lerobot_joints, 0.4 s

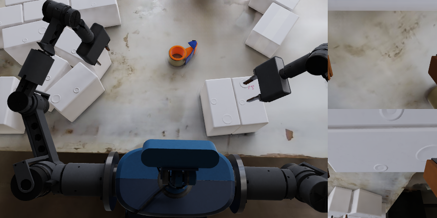R joints 22 31 -96 -53 -90 -52, 347 -295 235, -4 48 -88, -100 -8 0, 68. L joints -14 69 -43 83 -94 94, 520 297 183, 14 -9 -99, 87 -46 17, 68. Camera -36 35 1100, 33 0 -94, 2 -100 1
{"right_j1.pos": 22.3, "right_j2.pos": 31.3, "right_j3.pos": -96.0, "right_j4.pos": -52.9, "right_j5.pos": -90.4, "right_j6.pos": -51.8, "right_grip.pos": 100, "left_j1.pos": -14.4, "left_j2.pos": 69.0, "left_j3.pos": -43.4, "left_j4.pos": 82.8, "left_j5.pos": -93.8, "left_j6.pos": 94.3, "left_grip.pos": 100}

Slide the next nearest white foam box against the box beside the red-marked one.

{"right_j1.pos": 22.3, "right_j2.pos": 31.3, "right_j3.pos": -96.0, "right_j4.pos": -52.9, "right_j5.pos": -90.4, "right_j6.pos": -51.8, "right_grip.pos": 100, "left_j1.pos": -15.3, "left_j2.pos": 61.6, "left_j3.pos": -39.4, "left_j4.pos": 85.0, "left_j5.pos": -102.1, "left_j6.pos": 112.8, "left_grip.pos": 100}
